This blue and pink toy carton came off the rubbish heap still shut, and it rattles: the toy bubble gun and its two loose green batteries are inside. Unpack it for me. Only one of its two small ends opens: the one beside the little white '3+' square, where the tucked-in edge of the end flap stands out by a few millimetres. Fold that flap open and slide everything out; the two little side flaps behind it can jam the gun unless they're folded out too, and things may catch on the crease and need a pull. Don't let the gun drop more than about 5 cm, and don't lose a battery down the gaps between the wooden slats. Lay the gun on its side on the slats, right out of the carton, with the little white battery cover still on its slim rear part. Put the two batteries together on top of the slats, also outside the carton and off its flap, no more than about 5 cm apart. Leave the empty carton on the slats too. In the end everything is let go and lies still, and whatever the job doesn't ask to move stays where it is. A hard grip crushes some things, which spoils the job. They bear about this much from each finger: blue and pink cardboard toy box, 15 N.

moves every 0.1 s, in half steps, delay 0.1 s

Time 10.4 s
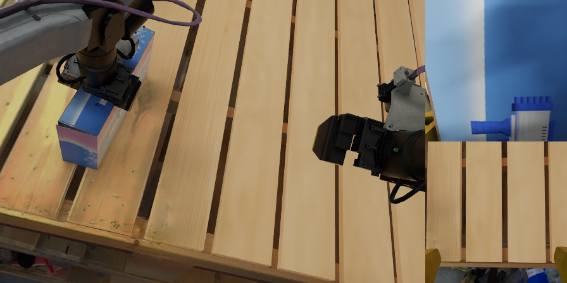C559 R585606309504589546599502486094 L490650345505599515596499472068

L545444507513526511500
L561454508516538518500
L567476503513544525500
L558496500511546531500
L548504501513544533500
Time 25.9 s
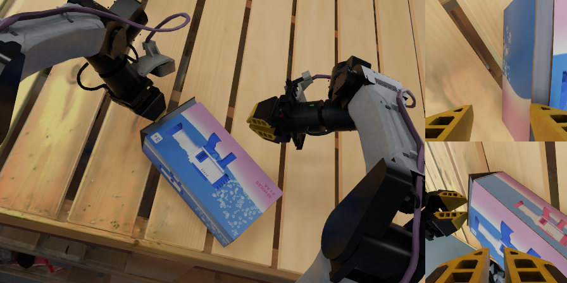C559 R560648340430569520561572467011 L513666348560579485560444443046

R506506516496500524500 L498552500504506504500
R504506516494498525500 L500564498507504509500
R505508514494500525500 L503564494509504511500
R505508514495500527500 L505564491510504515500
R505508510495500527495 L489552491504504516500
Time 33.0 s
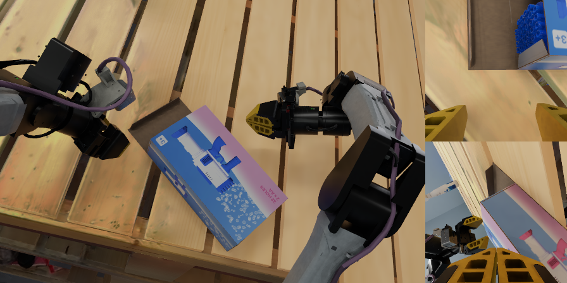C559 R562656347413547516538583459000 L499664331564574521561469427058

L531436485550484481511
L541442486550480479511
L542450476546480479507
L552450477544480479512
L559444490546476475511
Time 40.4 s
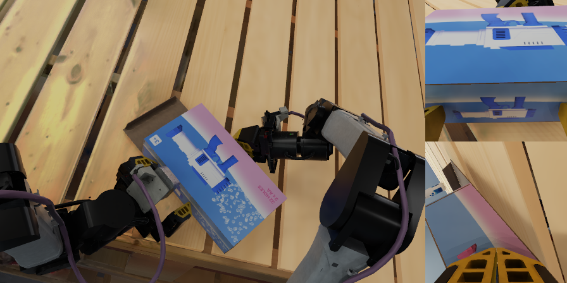C559 R555666337416552517541580456000 L526664311573530562566494425093

R429450455470496501500 L474418499486498457500
R429452455470496501500 L474418499486498457500
R436448460468498501500 L481416506484498457500
R444444465468498499500 L487414511481498456500
R451442471466498499500 L492410517479500456500
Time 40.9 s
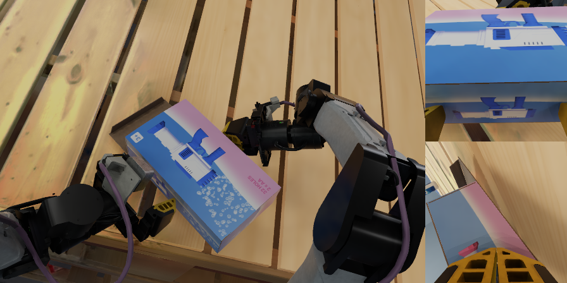C559 R548659335421560513548574452000 L518657309576526560565477427093

R449438471466498499500 L492412519477500456500
R454450466470498503500 L497432512482502466500
R462464462473496507500 L507450505489502475500
R466470461477496510500 L512466503494502483500
R466472463481496512500 L511466505499500486500
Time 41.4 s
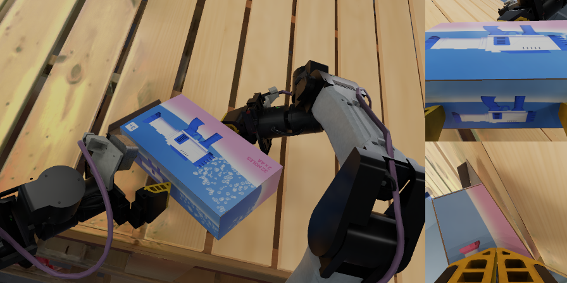C559 R546654336426566509552566445000 L515650311579522558561460432093

R465470467483496514500 L511464507501500486500
R463470468484496516500 L511462509503498486500
R463470470486494516500 L511460509504498483500
R463470470486494516500 L509458511504498483500
R463470470486494516500 L509458511504498483500
R459464470485494512500 L507456509504496479500
R457458470487494509500 L507454509504496476500
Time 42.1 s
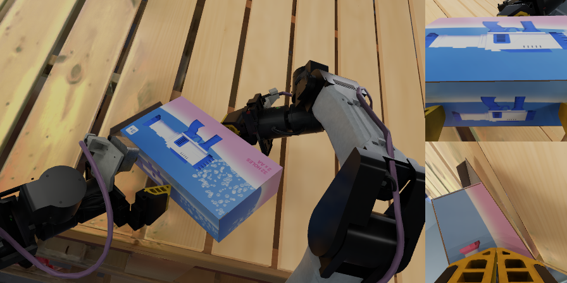C559 R546654336426567508552564444000 L516650311579523556560458432093

R453454471487492507500 L505454508503494474500
R451450471487492507500 L505452508505494471500
R451448471487492507500 L505450508505494469500
R453448469487492507500 L505448508507494469500
R454452466485494510500 L507446507507494469500
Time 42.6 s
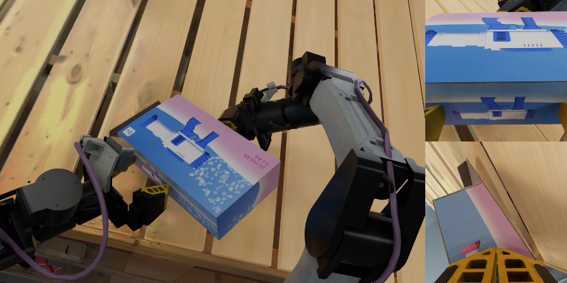C559 R544652337429570507556562445000 L515651310580521557559455434093

R458456464485494512500 L507444509507496473500
R460462464485496514500 L507444511508496475500
R460464464485496514500 L509446509508496477500
R460464464486496516500 L509446509508496477500
R460466464486494516500 L509448509508496479500
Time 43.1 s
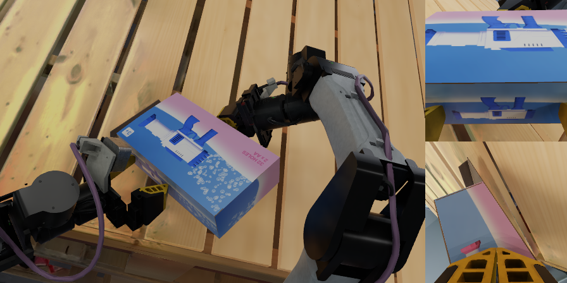C559 R544650337431572507558561445000 L515651310580519557558453434093

R460468464486494516500 L509448509508496479500
R460468464486494516500 L509448509508496479500
R460468464486494516500 L509450509508496479500
R455460468479494512500 L505432514501496472500
R451456473475494509500 L502420518497498466500
R447454477471494507500 L500410520492498465500
R453470473469494509500 L502420518495498468500
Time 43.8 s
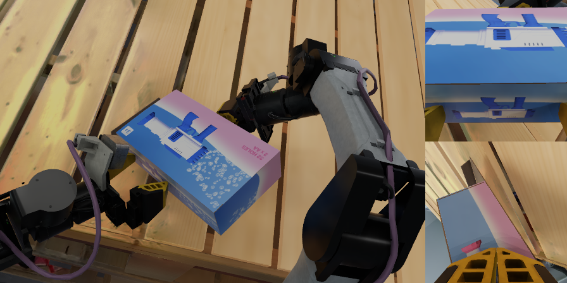C559 R543646338432573507559560446000 L514648311580516557557449435093

R455482472460496506500 L504416520491500467500
R453482477456496500500 L502408524484502463500
R455482476462496502500 L504410524490500465500
R459486468468496505500 L508418517497500470500
R467496457471498509500 L517436506502504478500
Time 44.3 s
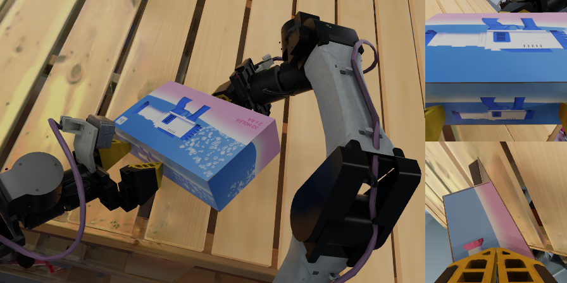C559 R540641342436577502562553443000 L511642314580513558552437443093

R468498459471498511500 L517438506506504479500
R464496461473496513500 L515436509508500481500
R464496463475496515500 L513434511510500481500
R462496464475496515500 L513434511510500481500
R462494464476496517500 L513434511512500481500
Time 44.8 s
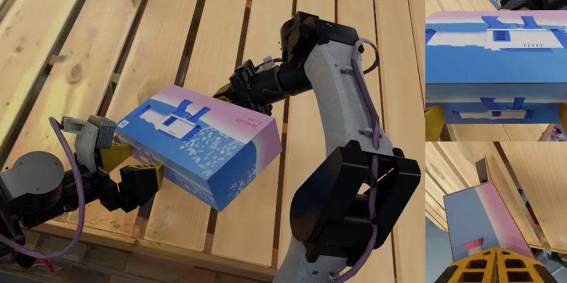C559 R540641341438578500563551441000 L512643313581515556550434444093

R462494466476496517500 L511432511512498481500
R462494466476496517500 L511432513512498481500
R462494466478496516500 L511432513512498481500
R462494466478496516500 L511432513512498481500
R462494466476496517500 L511432513512498481500
